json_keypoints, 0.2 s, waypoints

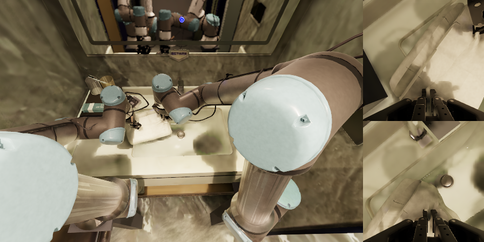R 415 62 77, 22 5 -97, -58 -80 -17, 9. L 368 219 79, 27 2 -96, -57 -80 -18, 9. Camera -113 4 751, 60 -5 -80, -5 -100 2
{"right": {"points": [387.7, 55.7, 193.5, 423.2, 73.4, 79.2, 406.2, 49.9, 74.1]}, "left": {"points": [335.8, 216.6, 194.2, 359.9, 207.6, 76.1, 376.8, 231.0, 81.4]}}

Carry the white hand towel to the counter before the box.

{"right": {"points": [388.6, 58.3, 194.8, 419.9, 70.6, 79.1, 407.9, 54.9, 75.9]}, "left": {"points": [341.9, 220.3, 194.7, 366.4, 213.3, 77.0, 378.4, 229.1, 80.3]}}
